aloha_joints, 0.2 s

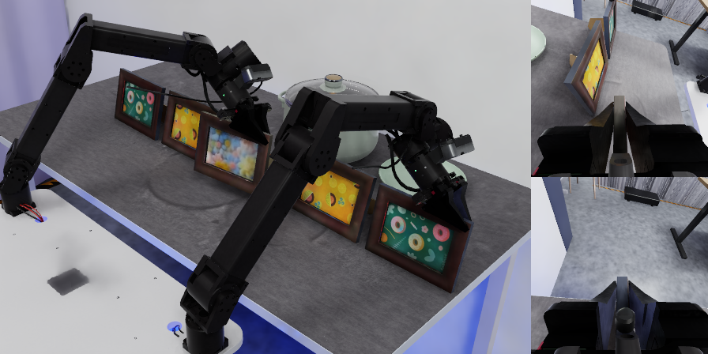R joints -9 133 118 -74 56 75, 426 -519 133, -12 -82 -56, -98 1 19, 13. L joints -33 124 110 -40 46 29, 376 -84 166, -5 -82 -57, -97 -10 23, 12. Camera -496 -897 772, 63 59 -50, 68 -73 1
[-0.574, 2.158, 1.912, -0.702, 0.810, 0.501, 0.14, -0.159, 2.320, 2.055, -1.283, 0.977, 1.307, 0.15]

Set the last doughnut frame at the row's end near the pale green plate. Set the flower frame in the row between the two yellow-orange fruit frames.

[-0.527, 2.365, 2.261, -0.911, 0.855, 0.645, 0.00, -0.157, 2.321, 2.054, -1.272, 0.975, 1.312, 0.00]
